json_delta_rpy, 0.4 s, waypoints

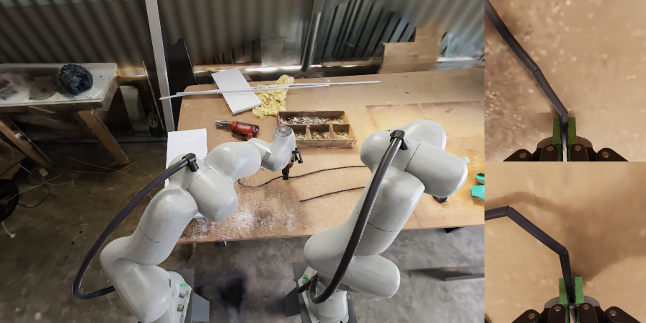R 395 -642 21, 1 25 -97, -100 5 1, 8. L 477 -231 24, -3 -13 -99, 99 -12 -1, 7. Camera -133 -13 1112, 55 -1 -84, -5 -100 -3

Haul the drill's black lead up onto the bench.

{"right": {"position": {"x": 0.6, "y": -0.2, "z": -0.2}, "rotation": {"roll": -0.1, "pitch": 0.1, "yaw": 0.1}, "grip": 0.04}, "left": {"position": {"x": -1.0, "y": 1.2, "z": -0.4}, "rotation": {"roll": 0.0, "pitch": -0.5, "yaw": 0.2}, "grip": 0.04}}
